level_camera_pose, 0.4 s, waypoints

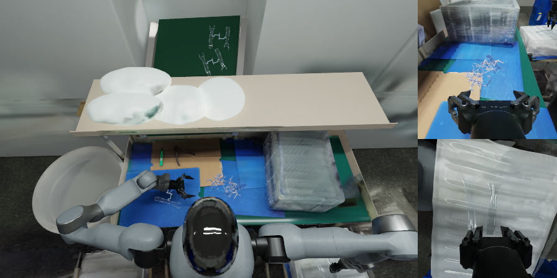R 616 1325 18, 6 98 -18, 96 -1 28, 44. L -105 1240 428, 78 61 10, 12 0 -99, 101. Camera 1368, -2 85 52, 100 2 0
R654831255506598482596499528044 L474810357578561510512500401101

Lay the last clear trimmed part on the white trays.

R641800277504599509592492539036 L474810357579561510512500401102
